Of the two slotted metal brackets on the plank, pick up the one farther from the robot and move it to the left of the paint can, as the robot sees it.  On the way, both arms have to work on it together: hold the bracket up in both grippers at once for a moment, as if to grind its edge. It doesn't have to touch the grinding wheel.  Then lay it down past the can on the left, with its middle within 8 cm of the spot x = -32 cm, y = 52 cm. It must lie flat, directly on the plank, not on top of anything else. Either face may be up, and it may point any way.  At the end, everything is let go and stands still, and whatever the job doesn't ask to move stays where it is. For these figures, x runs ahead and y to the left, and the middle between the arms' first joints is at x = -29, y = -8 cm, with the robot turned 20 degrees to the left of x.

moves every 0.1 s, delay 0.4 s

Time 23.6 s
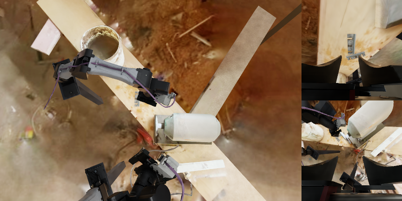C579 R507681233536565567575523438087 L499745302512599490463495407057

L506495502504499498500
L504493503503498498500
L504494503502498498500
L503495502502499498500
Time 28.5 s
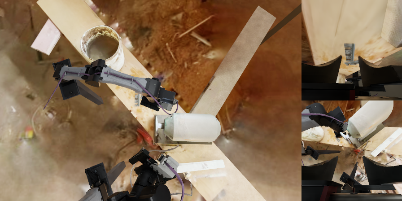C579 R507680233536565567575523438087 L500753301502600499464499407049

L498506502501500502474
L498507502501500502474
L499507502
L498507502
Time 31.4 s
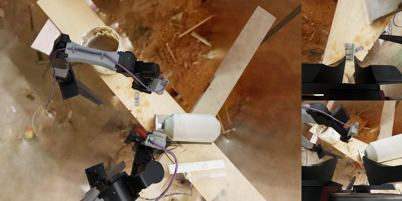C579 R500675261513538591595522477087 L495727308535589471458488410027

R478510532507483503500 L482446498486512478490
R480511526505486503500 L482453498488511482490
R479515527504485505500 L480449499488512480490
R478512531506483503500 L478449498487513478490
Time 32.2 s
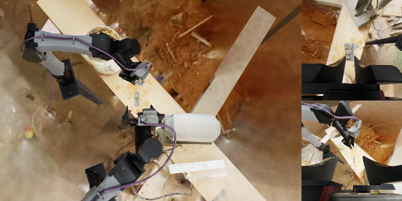C579 R493673283485517597598516513087 L487709313555566449443485419027

R479515525502485505500 L476452497489513479490
R479508529505483502500 L473450497488514477490
R481506524504486502500 L475456497490513480490
R480505525504485502500 L473451495489514478490
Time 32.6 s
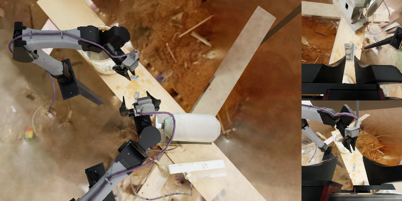C579 R489674292472509596596512527087 L484702316560554441437486423027

R479499528508483500500 L471449494488515476490
R482500522505486501500 L473457494490513481490
R480507518501487503500 L472459491491513483490
R482504517503487502500 L473462491492512484490
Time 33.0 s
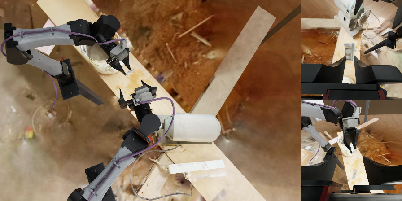C579 R485675301459502591591508541087 L480694318563538432430490429027

R485500513503490501500 L475468493493510488490
R484504512498493504500 L478474490495508492490
R486503513496497504500 L482479490497507494490
R486499515498499502500 L484482491498505495490
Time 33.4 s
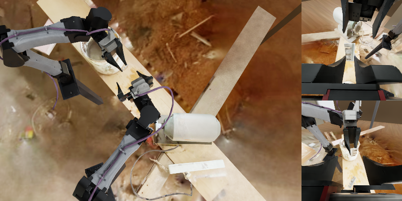C579 R480674310445494583583498555087 L477685320563520425424497435027

R489500514 L485483493499505495490
R495503511 L485483493499504495490
R498504511499502501500 L486483493499504494490
R498505512498503502500 L486483494500504494490
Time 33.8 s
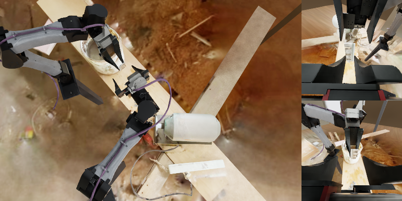C579 R475673312440494580580500560087 L475684320561517423422496437027

R497504513498503501500 L486483494500504494490
R496503514499503501500 L486482494500504494490
R497502514 L487482494500504494490
R498504511 L487482494500504494490
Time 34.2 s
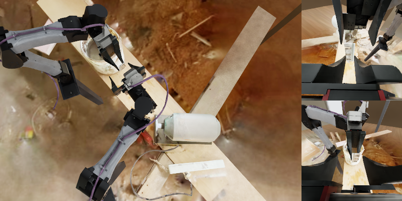C579 R474673314439494579579501561087 L475684319561517423422496438027

R500505509 L487482494500504494490
R501505507 L487482494500504494490
R502505507 L487482494500503494490
R501505507 L488484495500503495490
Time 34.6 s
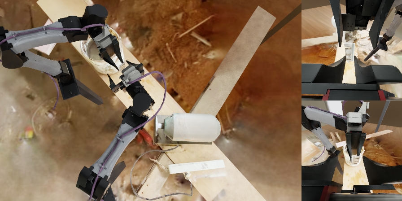C579 R472672316439494579579501561087 L475684319561517422422495438027

R501505506 L492489496500502496490
R501505506 L496494498
R501505506 L497495499
R501505506 L497496499
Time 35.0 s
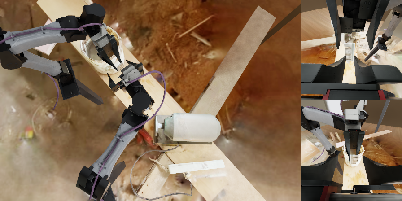C579 R472672316440494580580501560087 L473681318560514421421498439027

R501505506 L497496499
R501505506 L497496499
R501505505 L497496499
R500504505 L497496499
R500504504 L497496499
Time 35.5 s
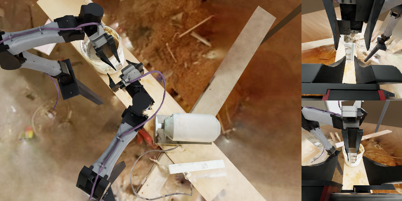C579 R472672316440494580580501560087 L472681318560514421420498440027

R500504504 L497498499
R500504504
R500504504
R500504504
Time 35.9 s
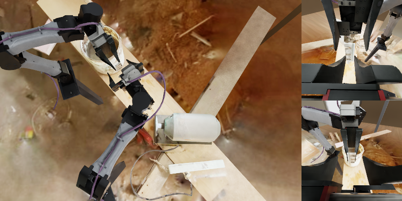C579 R472673317440494580580501560087 L472680318560513421420500440027

R501503503
R501502502
hold
hold
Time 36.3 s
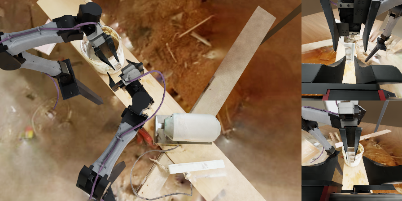C579 R472673317441494580581502559087 L472680318559513421420500440027

hold
R499499502
R498498503
R497498503500500500494
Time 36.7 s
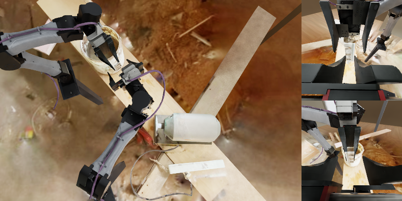C579 R473674318441494581581502559087 L472680318559513421420500440027

R498498503500500500494
R499498502500500500488
R500499501500500500488
R500500500500500500488
R500500500500500500488
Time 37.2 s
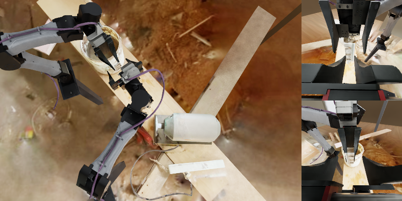C579 R472673319441494581581502559080 L472680318559513421420500440027

R500500500500500500488
R500500500500500500488
R500500500500500500488
R500500500500500500488
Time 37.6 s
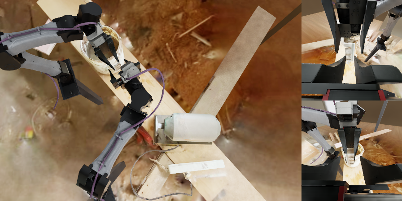C579 R472673319441494581581502559062 L472680318559513421420500440027

R500500500500500500488
R500500500500500500488
R500500500500500500488
R500500500500500500488
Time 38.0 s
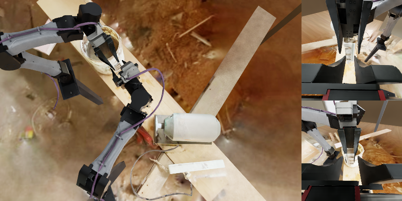C579 R472673319441494581581502559047 L472680318559513421420500440027

R500500500500500500488
R500500500500500500488
R501500500500500500488
R501500500500500500494
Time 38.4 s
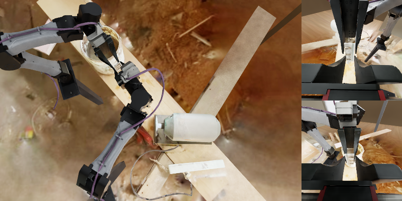C579 R472673319441494581581502559028 L472680318560513421420500440027

R500500500500500500494
R501500500500500500494
R501500500500500500504
hold
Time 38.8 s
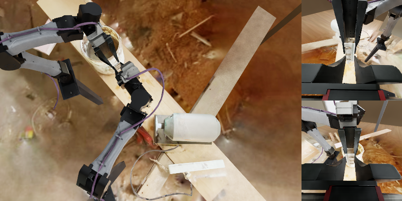C579 R472673319441494581581502559027 L472680318560513421420500440027

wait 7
R500500500500500500535
R500500500500500500535
R500500499500500500523
hold
hold
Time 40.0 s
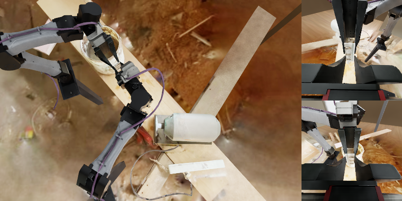C579 R472673319441494581581502559050 L472680318560513421420500440027

hold
R503500494 L496499507502497502490
R506501488 L492499514504494504490
R507502477 L489494527509489503490
R506502467 L490485539515486499490
R503496466 L494485536516487496490
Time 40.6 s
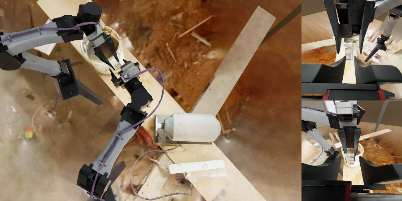C579 R472673319441494581581502559062 L471681318559514421420496440027

R497487468502497499500 L496487539518488495490
R493486470502497499500 L493491542517487500490
R492491472 L494491543516488500490
R493493478 L495494546517489501490
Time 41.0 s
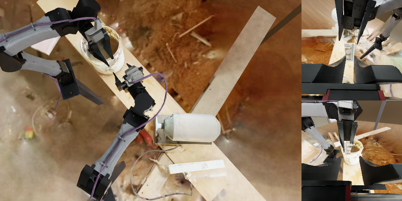C579 R476677315443495582582504557062 L465681326566524429429489430027

R494493484 L493497548515488503490
R495493488 L493497548515488504490
R495493488 L491497548515489505490
R495493488 L489498548515489506490
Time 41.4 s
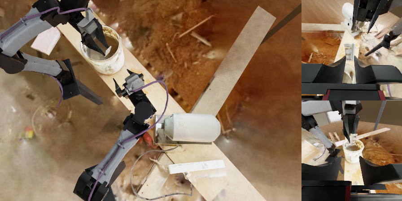C579 R475675309442495582582503558062 L459679339574536443442493419027

R495493488 L488499550515489506490
R495493489 L486501549514489507490
R495492489 L485502549513489509490
R495492489 L483503549512489510490
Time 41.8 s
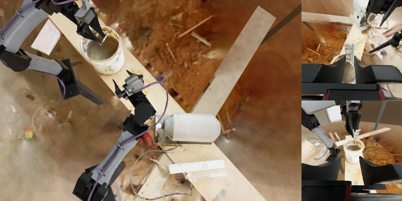C579 R475675309442495581581503558062 L455678352578546458454498411027

R495492489 L488503536510493507490
R495492489 L486506535509493508490
R495492489 L483507536508493509490
R496493490 L479509543508491511490
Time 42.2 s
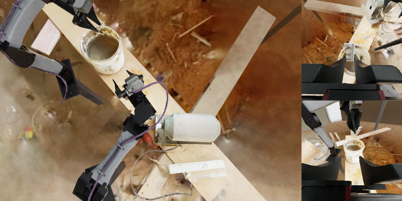C579 R475675309442495581581503558062 L450678365579555472465502406027

R498495493 L484508534507493509490
R499499497 L483512532507494510490
R500502499 L479515533506493511490
R500502499 L475520538506492513490
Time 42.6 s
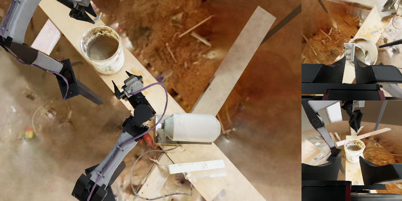C579 R474673306441494581581502559062 L444681376575564484474506404027

R500502499 L480516531505494511490
R500502500 L480520528504495512490
R500502500 L478525528504495512490
L474532531503494514490
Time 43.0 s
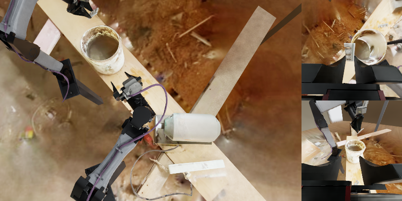C579 R474673306441494580580502559062 L438686385570571492481507402027

R500502500 L478530523501496513490
L478533520499496513490
R500502500 L477536519500496513490
L473542520499496514490
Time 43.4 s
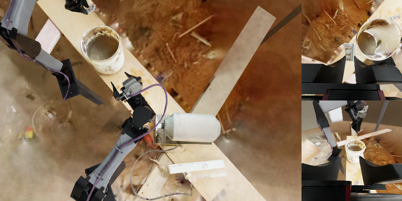C579 R474673306441494580580502559062 L433690391564577499486510401027

L478535516498497512490
L477535514498497512490
L477538514498497513490
L474543514497497514490
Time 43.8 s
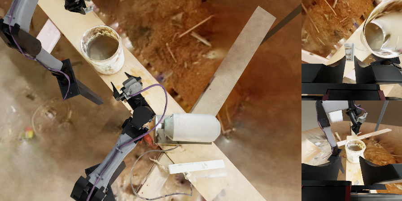C579 R474673306441494580580502559062 L427700396556583502490509401027

L478536511497498512490
L477537510497498512490
L477539510498497513490
L474545510497497514490
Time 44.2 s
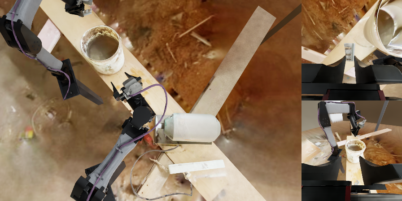C579 R474673306441494580580502559062 L421711400546589502493506400027

L478537507496497512490
L477537506496497513490
L477539507497497513490
L475546506496496514490
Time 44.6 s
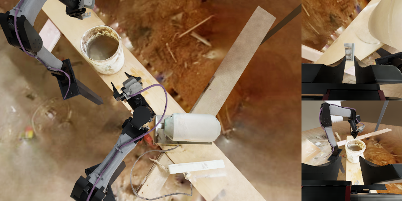C579 R474673306441494580580502559062 L415722403538592503496505400027

L477538504495497513490
L478537503495496513490
L480537504497496513490
L480539502496495514490
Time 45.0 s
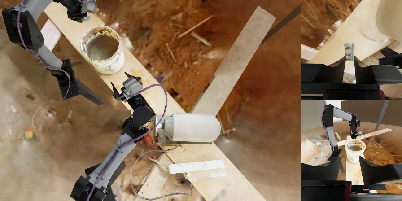C579 R474673306441494580580502559062 L411733405529596502498503400027

L481535499495495513490
L484527500496496511490
L487523500497496510490
L489521499497497509490
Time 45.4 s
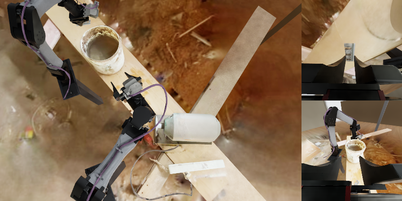C579 R474673306441494580580502559062 L407743407520598502501502400027

L490520498497497509490
L491518497497497508490
L493517497497498508490
L494516497497498508490
